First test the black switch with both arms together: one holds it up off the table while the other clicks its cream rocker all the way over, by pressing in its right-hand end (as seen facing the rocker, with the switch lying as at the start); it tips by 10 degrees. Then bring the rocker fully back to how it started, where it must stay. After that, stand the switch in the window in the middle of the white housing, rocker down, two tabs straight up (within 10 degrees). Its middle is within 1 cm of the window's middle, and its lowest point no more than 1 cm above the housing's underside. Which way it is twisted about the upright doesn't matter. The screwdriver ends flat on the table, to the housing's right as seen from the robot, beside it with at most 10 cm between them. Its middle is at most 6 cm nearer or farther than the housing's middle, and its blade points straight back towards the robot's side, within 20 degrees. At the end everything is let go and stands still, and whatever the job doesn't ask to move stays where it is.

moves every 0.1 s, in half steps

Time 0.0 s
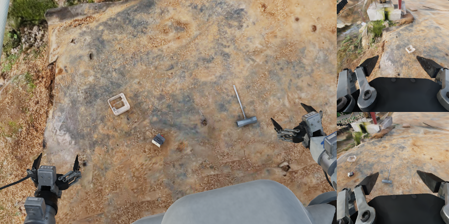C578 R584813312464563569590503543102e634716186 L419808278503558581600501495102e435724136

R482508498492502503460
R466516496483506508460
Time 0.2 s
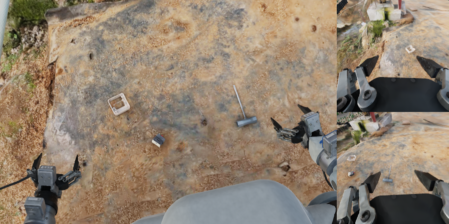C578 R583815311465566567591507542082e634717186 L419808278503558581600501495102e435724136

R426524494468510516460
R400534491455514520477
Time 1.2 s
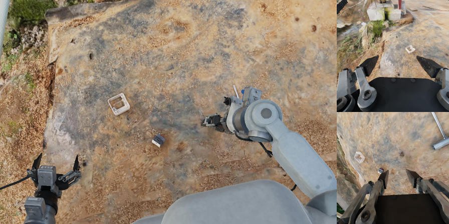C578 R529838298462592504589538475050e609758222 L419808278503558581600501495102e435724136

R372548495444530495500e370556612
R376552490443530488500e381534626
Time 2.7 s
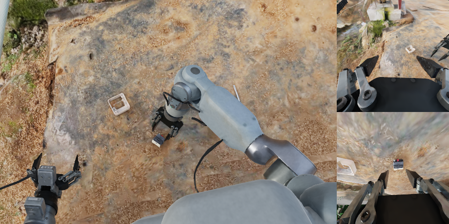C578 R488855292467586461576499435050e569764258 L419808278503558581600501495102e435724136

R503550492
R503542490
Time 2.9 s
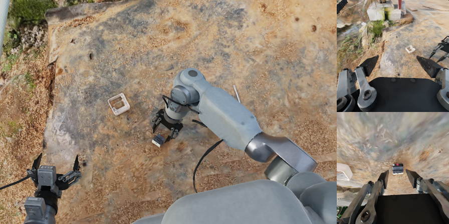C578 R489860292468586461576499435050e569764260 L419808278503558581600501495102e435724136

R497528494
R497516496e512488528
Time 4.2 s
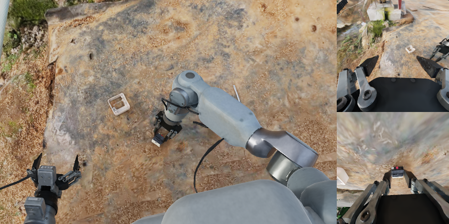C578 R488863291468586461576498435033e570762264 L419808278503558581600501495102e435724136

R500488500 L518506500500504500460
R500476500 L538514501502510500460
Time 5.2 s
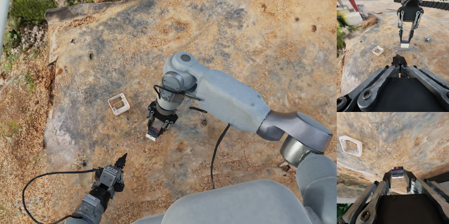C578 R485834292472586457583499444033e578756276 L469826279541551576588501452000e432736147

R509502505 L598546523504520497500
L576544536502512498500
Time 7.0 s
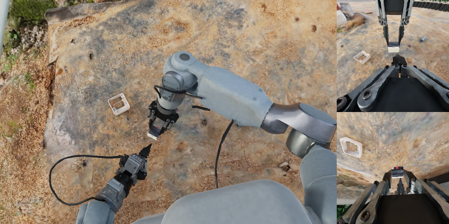C578 R486834292473586457583499445033e580753280 L485834287547550573584500446000e437748157

L513492524
L511494524
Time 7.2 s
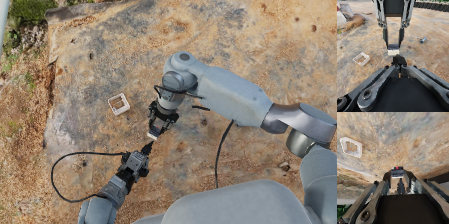C578 R486834292473586457583499445033e580753280 L486834290547550573584501446000e438749158

L508496517
L504498513
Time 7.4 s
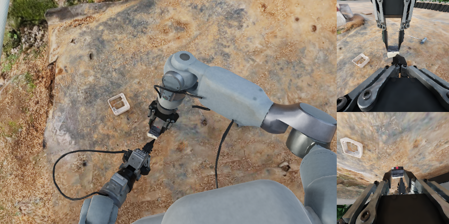C578 R486834293473586457583499445033e580752280 L487834291547550573584501445000e438750158

L501498508
L499498506
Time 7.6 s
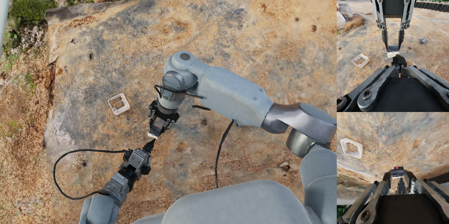C578 R486835293473586457583499444033e580752280 L487834291547550573584501445000e439750159

L497496506
L497496506
L497496506
L497496506
L497496506
L497496504
L497498504
L497498504
L497498504
L497498504
hold
L491498493
L482498482
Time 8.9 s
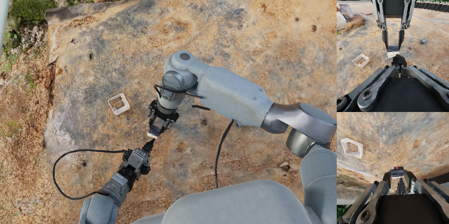C578 R486834293473586457583499445033e580752280 L486833291547549573584501446000e438750158

L476500483
R504504503 L482504485
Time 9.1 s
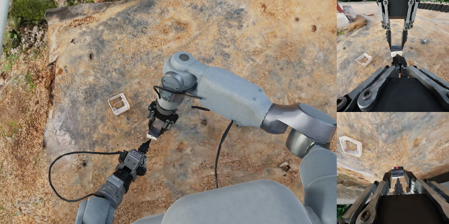C578 R486834292473586457583499445033e580753280 L483833290546549574584502446000e437749158

R503502504 L487504494
R503502504 L490506501
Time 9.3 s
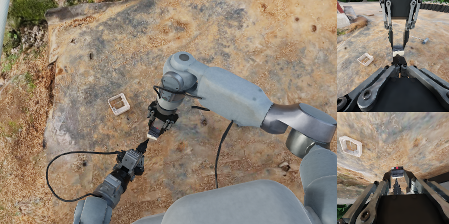C578 R486834292473586457583499445033e580753280 L482832291546549574584502446000e436748158

R503502504 L497508504
R503502504 L504508501
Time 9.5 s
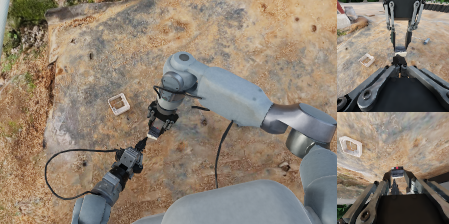C578 R486834292473586457583499445033e580753280 L481832292546549574584502446000e436749159

R503500504 L510510497
R502500502 L514508498
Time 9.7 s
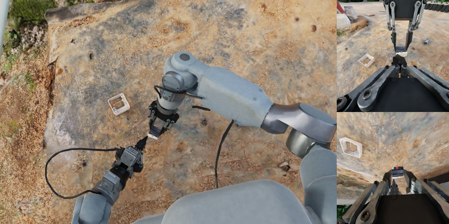C578 R486835292473586457583498445033e580753280 L481832293546549574584502446000e436749159

L512508500
L512508500
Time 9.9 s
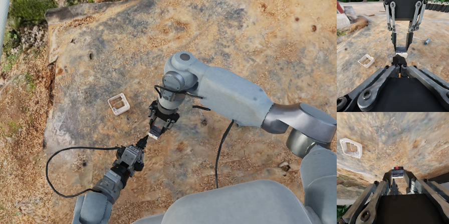C578 R487835293473586457583498445033e580752280 L482832294546549574584502446000e437750160

L511508495
R496498497 L509506493
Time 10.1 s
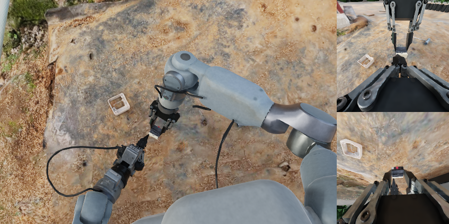C578 R487835293473586457583498444033e580752280 L482833294546549574584502446000e437750160

R494498497 L507506491
R494498497 L507506491
R494498497 L507506491
R496498497 L507506493
R496498497 L507504493
R496496497 L507504493
R496496497 L507504495
R496496497 L507504495
R496498497 L507504495
R496498499 L507504495
R496498499 L507504495
R496498497 L507504495
R496498497 L507504495
R496498499 L507504495
R496498499 L507504495
R496498497 L505504491
R496498497 L504502488
R496498499 L490496470
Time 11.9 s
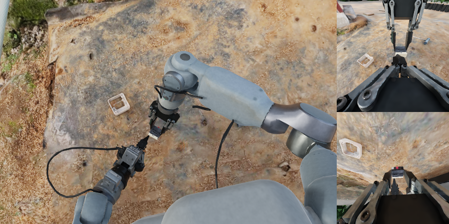C578 R486834292473586457583499445033e580753280 L482833292546549574584501446000e436749159

L477490457
R505508511508492503490 L448478449
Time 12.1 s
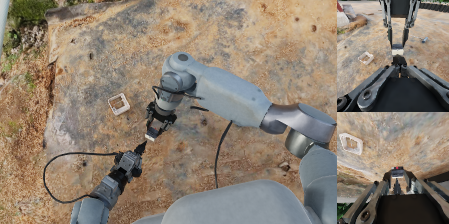C578 R484834292472586457584501446033e580753280 L480832288547549573584500446000e434746156

R508514515513486508490e517490508 L427470444
R498516518524470519490e525488507 L427474458
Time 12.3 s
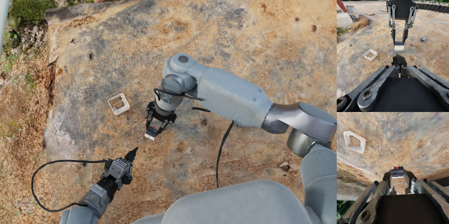C578 R484835292471586459586505450033e580752280 L474830284547549573584500446000e431742153

R493520523535458527490 L443480474
R489522523541450528490 L471488490
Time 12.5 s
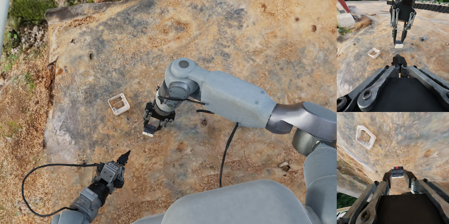C578 R482837296466588467592524470033e584751281 L468828281547550573584501446000e429739151

R489524519543446528490 L488494496
R487524519545444526490
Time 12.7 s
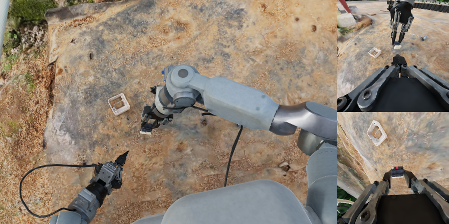C578 R479840299462589474593537494033e586750281 L467827280547550573584501446000e428738151

R489524523547446524490
R485524520548446520490e522468531
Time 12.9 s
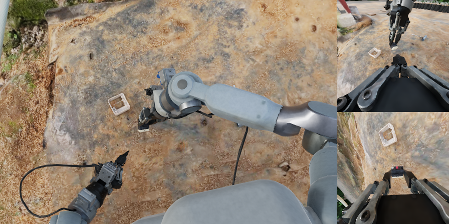C578 R476842302458589482587545519033e588749282 L467827280547550573584501446000e428738151

R489524521550446517490e517460541
R491524525555446513490
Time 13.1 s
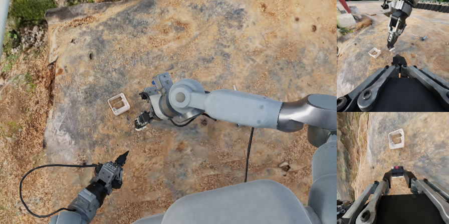C578 R474844305454589491578545545033e589745286 L467827280547550573584501446000e428738151

R491526523553448511490
R487526521553448509490e493468537
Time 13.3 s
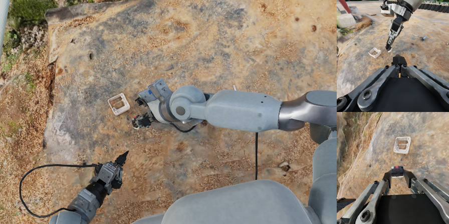C578 R471846307451587499565538566033e589743289 L467827280547550573584501446000e428738151

R488526527558448508490e487468539
R490526527558452504490
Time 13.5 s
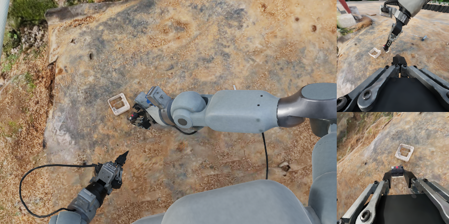C578 R469848311447585508550523584033e588740292 L467827280547549573584501446000e428738151

R489526521552456501490
R494520515538468499490
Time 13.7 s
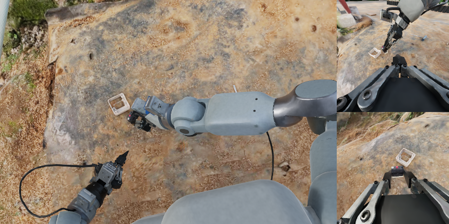C578 R466849313445582514537509593033e586739294 L467827280547549573584501446000e428738151

R500514516527480497490
R506510515514492498490
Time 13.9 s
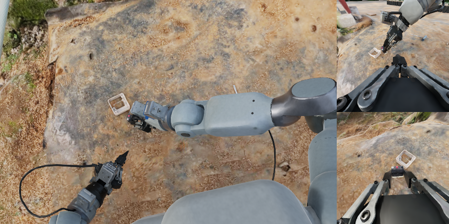C578 R465850313444581516531502595033e584739294 L467827280547549573584501446000e428738151

R506506513506498499490
R508504513
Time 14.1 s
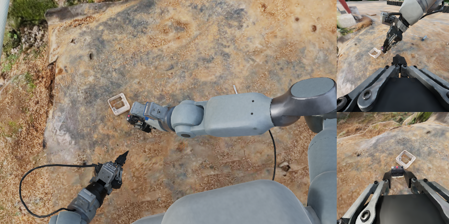C578 R465850314444581517531501595033e584738295 L467827280547549573584501446000e428738151

R508504513
R507502511
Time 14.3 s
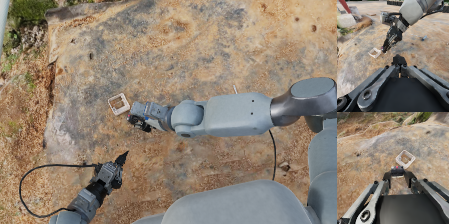C578 R466850314444581517531501595033e584738295 L467827280547549573584501446000e428738151

R507502511
R505502509
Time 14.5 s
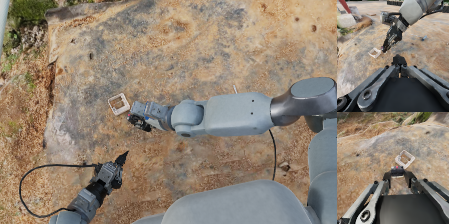C578 R466850314444581517531500595033e584738295 L467827280547549573584501446000e428738151

R505502507
R504502503
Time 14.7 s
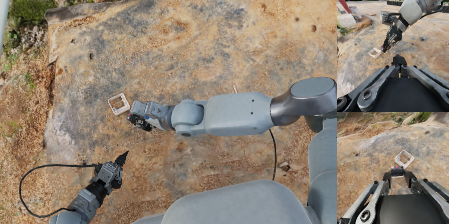C578 R466850315444581518531500595033e584738295 L467827280547549573584501446000e428738151

hold
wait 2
R491502511503500510490
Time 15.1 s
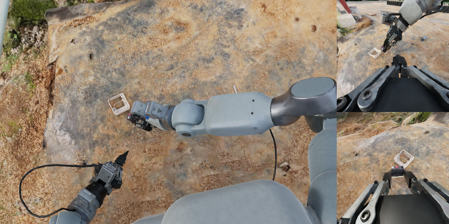C578 R465850316443580518531500595033e584739295 L467827280547549573584501446000e428738151

R479502519506500519490
R467512536510502534490
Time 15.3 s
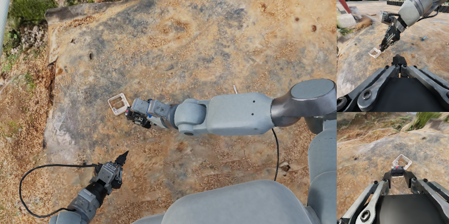C578 R462849319435573521531500595033e584740293 L467827280547549573584501446000e428738151

R449512548514502548490
R460528543513502540490
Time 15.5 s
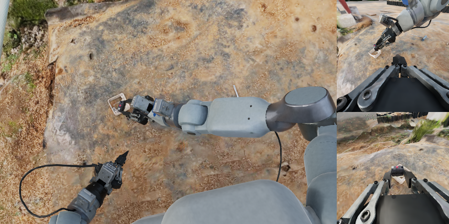C578 R456850324423559524531500595033e580745289 L467827280547549573584501446000e428738151

R475538537510502530490
R487542521504502517490
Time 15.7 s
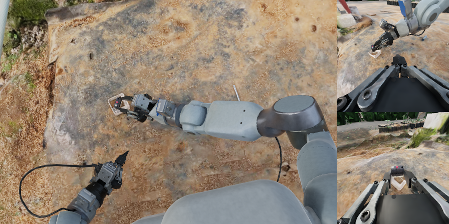C578 R453852327418551526531501595033e575749286 L467827280547549573584501446000e428738151

R501548510
R503538504
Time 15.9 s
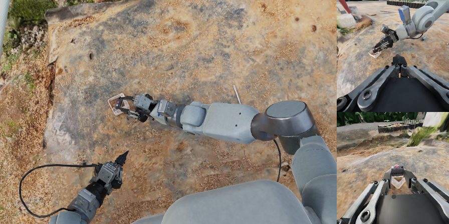C578 R453857328418550527531501595033e571751283 L467827280547549573584501446000e428738151

R500526500e481518475
R498516498e491516479
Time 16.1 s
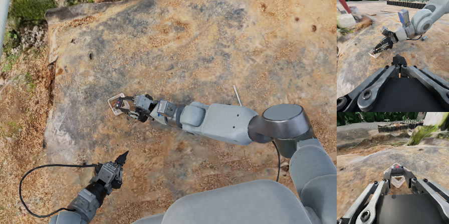C578 R453858328418550527531500595033e570752282 L467827280547549573584501446000e428738151

R500512498
R497506496
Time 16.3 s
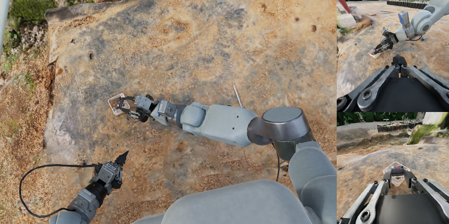C578 R454860328418551527532500595033e570753280 L467827280547549573584501446000e428738151

R495502495
R495500493
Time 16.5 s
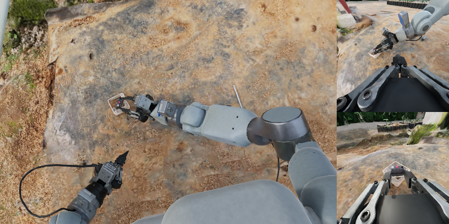C578 R453860328418550527532500595033e569754280 L467827280547549573584501446000e428738151

R497500494
R497500494
R497500494
R497500496
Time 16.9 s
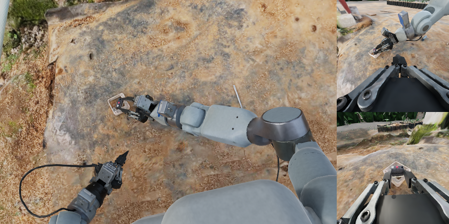C578 R453860328418550527532501595033e569754280 L467827280547549573584501446000e428738151

hold
hold
hold
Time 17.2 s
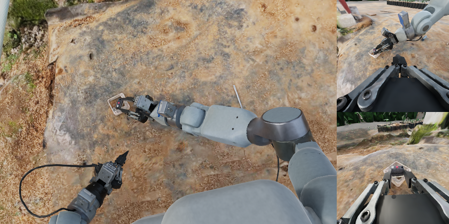C578 R453860328418550527532501595033e569754280 L467827280547549573584501446000e428738151

R498500500500500500514
R500500500500500500509
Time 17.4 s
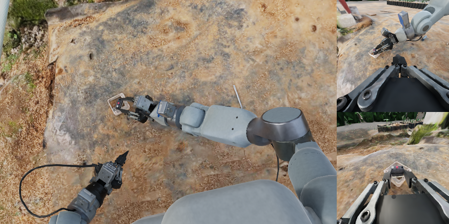C578 R453860327418550527531501595038e569754280 L467827280547549573584501446000e428738151

R500500500500500500507
hold
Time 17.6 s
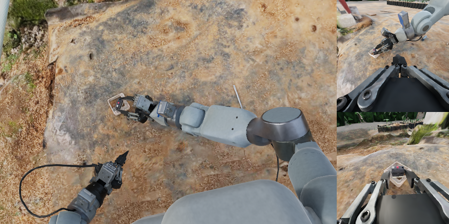C578 R453860327418550527531501595041e569754280 L467827280547549573584501446000e428738151

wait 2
R504494499
R508488497
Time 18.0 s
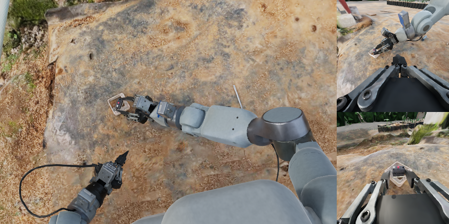C578 R453859327418551526531501595041e571753280 L467827280547549573584501446000e428738151

R516470498
R522456499
